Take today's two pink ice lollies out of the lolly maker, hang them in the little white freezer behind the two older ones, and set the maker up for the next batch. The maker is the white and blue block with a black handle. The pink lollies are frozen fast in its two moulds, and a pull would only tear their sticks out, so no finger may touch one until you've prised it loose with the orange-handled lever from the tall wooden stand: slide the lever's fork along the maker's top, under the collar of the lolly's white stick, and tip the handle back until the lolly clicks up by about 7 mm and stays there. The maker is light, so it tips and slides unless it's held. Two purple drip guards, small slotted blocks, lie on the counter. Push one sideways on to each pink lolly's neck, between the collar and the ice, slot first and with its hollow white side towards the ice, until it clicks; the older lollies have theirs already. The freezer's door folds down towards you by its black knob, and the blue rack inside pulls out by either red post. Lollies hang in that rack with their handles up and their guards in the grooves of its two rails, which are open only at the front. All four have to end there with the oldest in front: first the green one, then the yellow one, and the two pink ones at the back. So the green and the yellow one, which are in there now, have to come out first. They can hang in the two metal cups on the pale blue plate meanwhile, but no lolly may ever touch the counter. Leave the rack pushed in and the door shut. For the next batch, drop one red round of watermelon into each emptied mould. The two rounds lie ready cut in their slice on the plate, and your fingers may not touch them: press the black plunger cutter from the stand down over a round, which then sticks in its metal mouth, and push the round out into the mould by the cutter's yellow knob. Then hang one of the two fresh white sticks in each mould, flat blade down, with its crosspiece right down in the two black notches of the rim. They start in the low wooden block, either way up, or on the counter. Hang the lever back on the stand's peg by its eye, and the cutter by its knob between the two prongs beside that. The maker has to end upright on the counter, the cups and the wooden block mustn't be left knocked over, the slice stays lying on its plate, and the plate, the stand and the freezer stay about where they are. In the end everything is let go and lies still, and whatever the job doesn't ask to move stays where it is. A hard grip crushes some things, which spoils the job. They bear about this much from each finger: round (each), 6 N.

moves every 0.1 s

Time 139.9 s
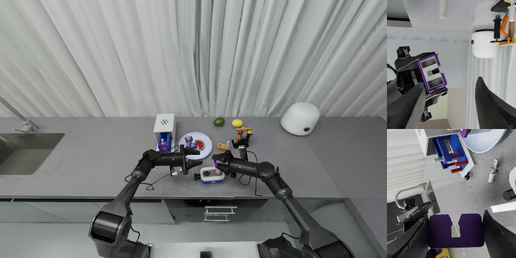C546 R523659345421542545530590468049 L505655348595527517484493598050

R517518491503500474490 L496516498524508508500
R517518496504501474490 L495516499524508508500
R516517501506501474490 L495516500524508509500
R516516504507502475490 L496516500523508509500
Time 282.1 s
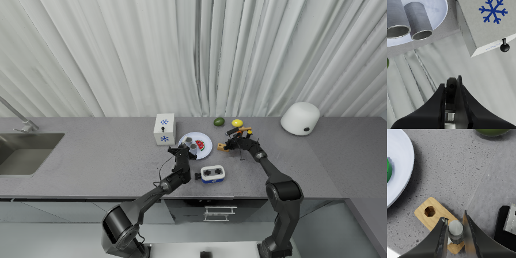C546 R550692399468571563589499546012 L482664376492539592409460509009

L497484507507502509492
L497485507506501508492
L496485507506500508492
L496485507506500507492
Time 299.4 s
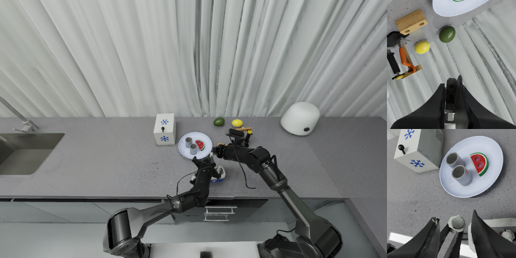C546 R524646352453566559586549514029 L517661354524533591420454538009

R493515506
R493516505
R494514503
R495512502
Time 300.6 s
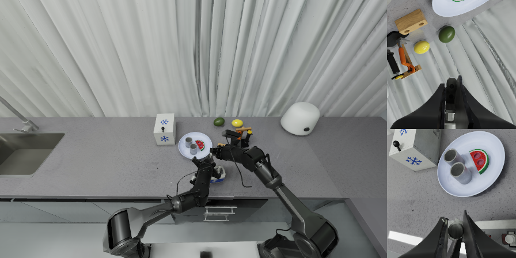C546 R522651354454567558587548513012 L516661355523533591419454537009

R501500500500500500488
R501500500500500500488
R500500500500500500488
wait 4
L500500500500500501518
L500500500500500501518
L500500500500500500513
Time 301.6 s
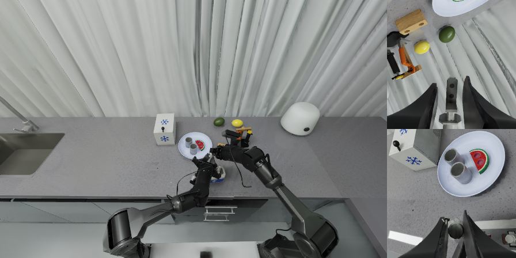C546 R522651354454567558587548513012 L516661354523533591420454537025

hold
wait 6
L497497491
L495494482
L481492478500498500505
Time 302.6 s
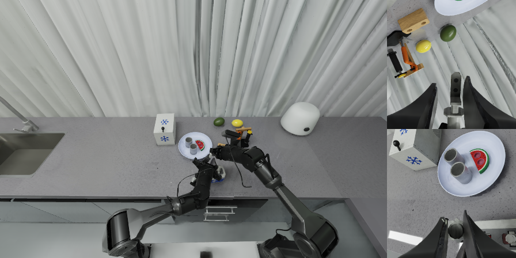C546 R522651354454567558587548513012 L517660351524532591420453538026

L467492477499495500505
L466495483499494500500
R500502498501499497490 L462499493498492501500
R500505497501497495490 L459503500498491501500
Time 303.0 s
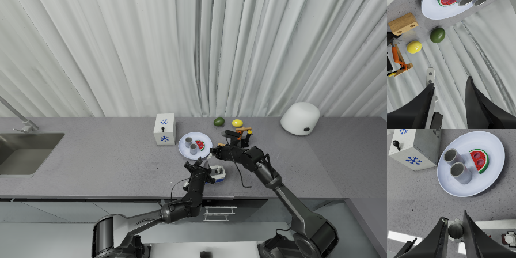C546 R522651354454568558587547513012 L507656346519532593418454533030

R500507496501496494490 L455506505499489502500
R499513496502493492490 L451506507499488502500
R497518496502490489490 L450506508499487501500
R496520496503489487490 L451506508499487501500
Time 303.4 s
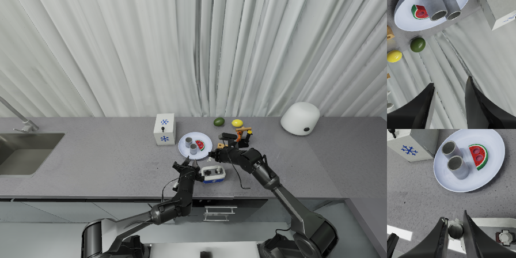C546 R521655353456570555589540521012 L493655348508532594415453523030

R495520497504489487490 L451507508499486501500
R495522498504489487490 L451508508499485501500
R495521498504489488490 L454509507498486501500
R494523498504487486490 L457509506498486501500
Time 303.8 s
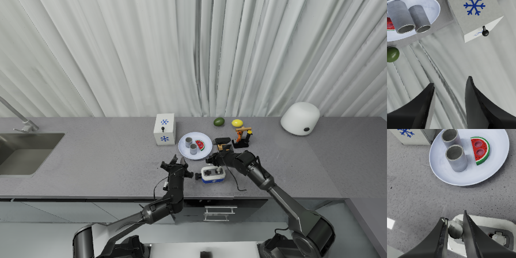C546 R519662352459574553590527533012 L478655350495531595412453511030

R494524498504486485490 L461509506498487501500
R496519498503489488490 L471509504499490501500
R497518498503489489490 L482509503499494501500
R497517498503490489490 L491509501498497501500
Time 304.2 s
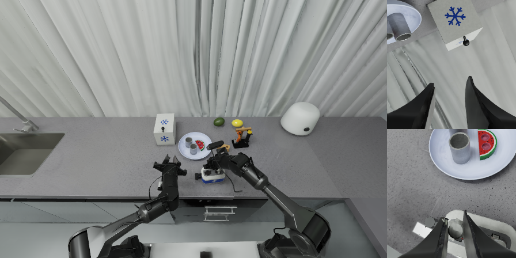C546 R517668352461577550588515545012 L470655351487531594411454503030

R497516498503490490490 L495508501498498502500
R498514498502492491490 L497509501
R499511498501493493490 L497509501
R500510498501494493490 L497508501
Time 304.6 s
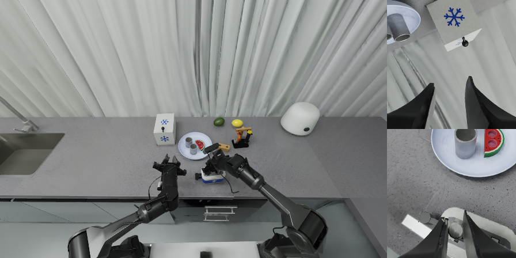C546 R516672351463579549585508552012 L470655351486532594411454503030

R500510497501494493490 L498508501
R500510497501494493490 L498506501
R500509498502494494490 L499505501
R501507498501495495490 L500503501
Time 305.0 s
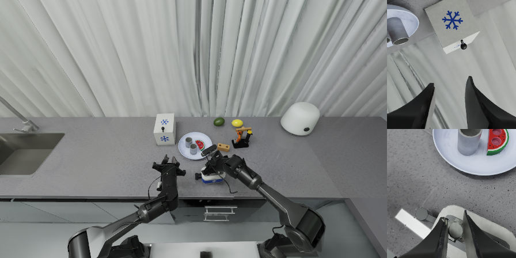C546 R515676351465581548582502557012 L469657351485532593412453502030

R501504498501497497490 L501502501
R502502498 L501502501
R502501498
R503500498
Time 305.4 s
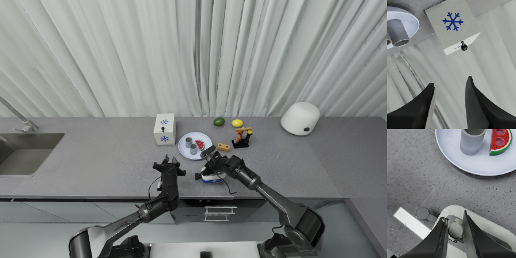C546 R515676351465581547581501559012 L469657351485533593412452502030

R503500498
R503500498
R502500498
R502499499
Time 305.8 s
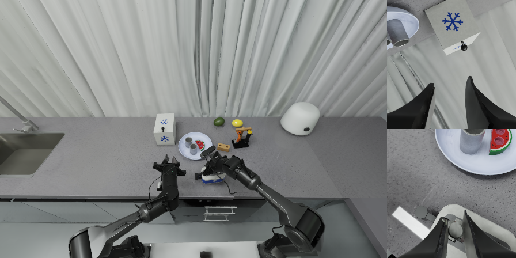C546 R515677351465581547581500559012 L469657351485533593412452502030

R501499499
R501499499
hold
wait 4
R501506500
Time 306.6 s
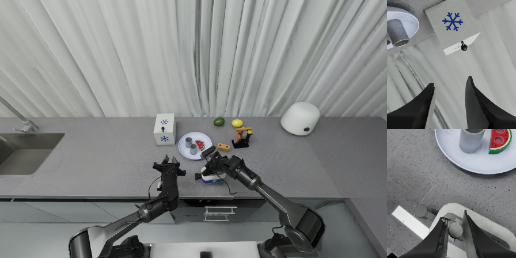C546 R516677351466581547580500559012 L469657351485533593412452502030

R501512500499500500490
R501512501
R500511502
R500511503
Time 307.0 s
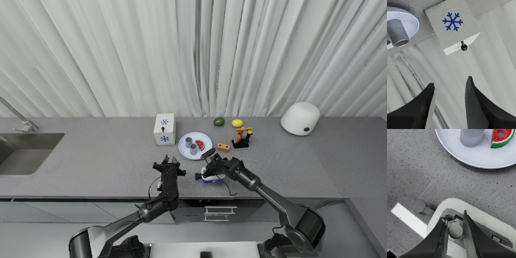C546 R516680350466582546580499560012 L469657351485533593412452502030

R500511503500500502490
R500508504
R499505504
R498502503
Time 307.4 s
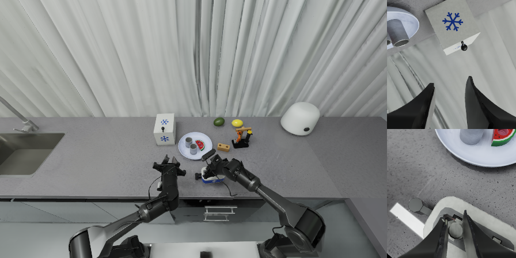C546 R517682350466582546579498561012 L469657351485533593412452502030

R499502502
R499502502
R499502502
R499502502
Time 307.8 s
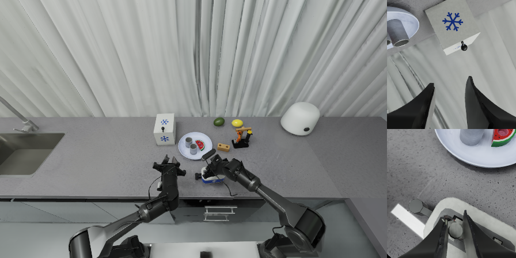C546 R516682350465581547580499560012 L469657351485533593412452502030

R499505502
R499507501
R500509501
R500510501
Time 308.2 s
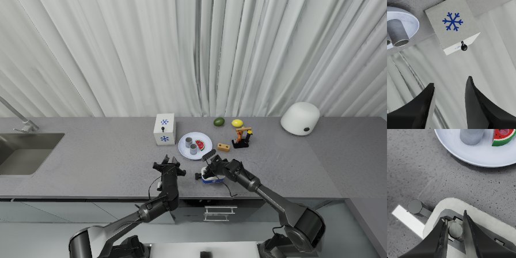C546 R516684351465581547580500560012 L469657351485533593412452502030

R499507501
R499505500
R499503500
R499503500
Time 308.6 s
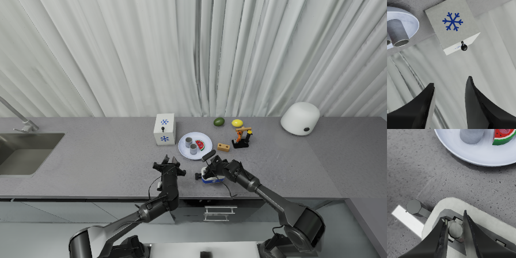C546 R516685351465581547580500560012 L469657351485533593412452502030

R500503500
R500503500
R500503500
R500502500
R500502500
R500502499
hold
R500502499
R499503499
R499503499
R499503499
R499503499
R499503499
R499502499
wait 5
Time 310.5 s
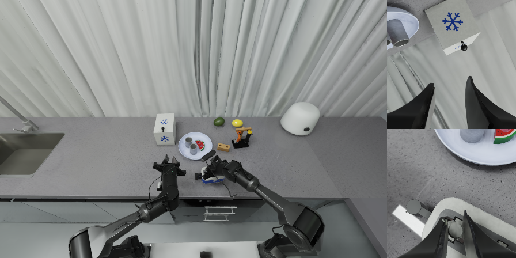C546 R516685351465581546580501560012 L469657351485533593412452502030

R501501500500500500518
R501501500500500500518
R500500500500500500513
R499495501
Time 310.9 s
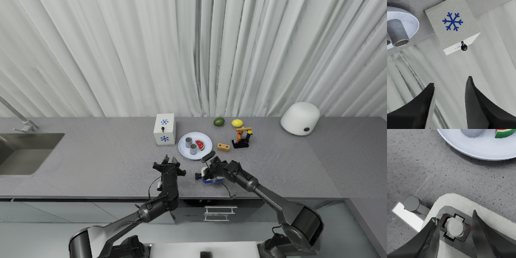C546 R516687350466582545580501560029 L469657351485533593412452502030

R499493501
R499493501
R499494501
R499494501
R499494501
R500495501
R503488496
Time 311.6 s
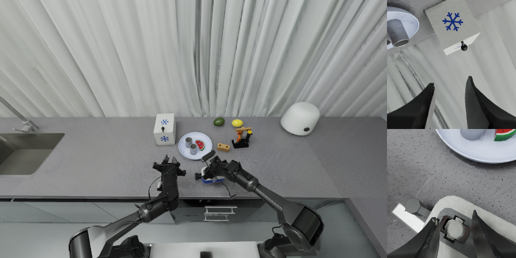C546 R516686351465582546580501560029 L469657351485533593412452502030

R506481491
R510467486
R513458482
R512458484
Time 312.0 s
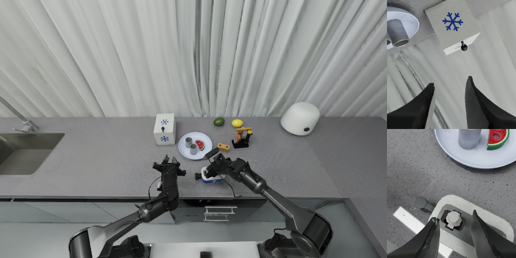C546 R519674347464580548581501559029 L469657351485533593412452502030

R509463487
R505480492498499498500
R503495495497499498500
R501504497497499498500
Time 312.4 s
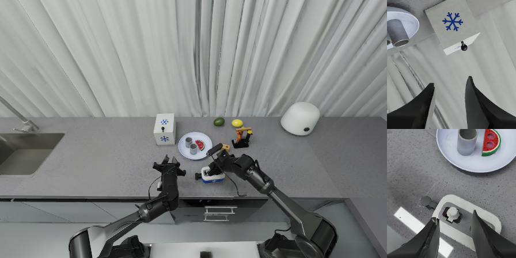C546 R521665345464580548580500559029 L469657351485533593412452502030

R500506498497499498500
R500505498
R499505498
R499505499
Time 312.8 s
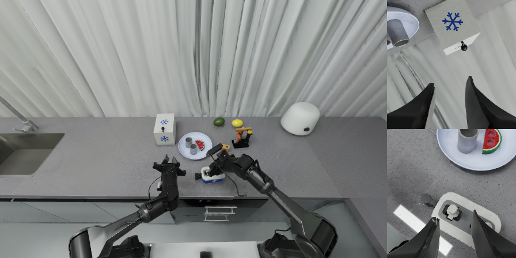C546 R521665345465581547580500560029 L469657351485533593412452502030

R499505500
R499504500
R499503500
hold
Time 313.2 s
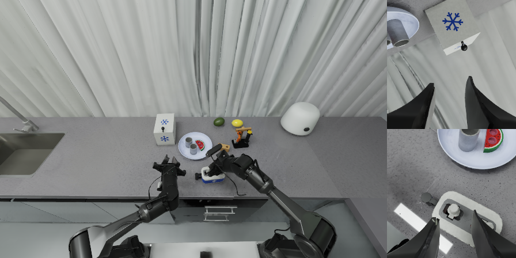C546 R521666345465582546580500560029 L469657351485533593412452502030

hold
hold
hold
hold
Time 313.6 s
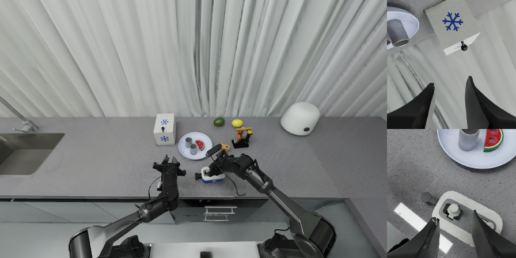C546 R521666345465582546580500560029 L469657351485533593412452502030

hold
hold
hold
hold
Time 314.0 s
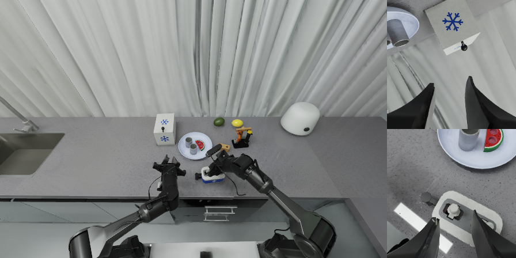C546 R521666345465582546580500560029 L469657351485533593412452502030

hold
hold
hold
hold
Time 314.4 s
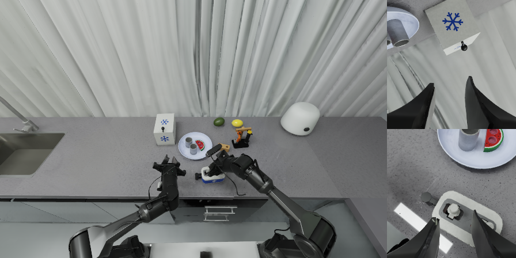C546 R521666345465582546580500560029 L469657351485533593412452502030

done
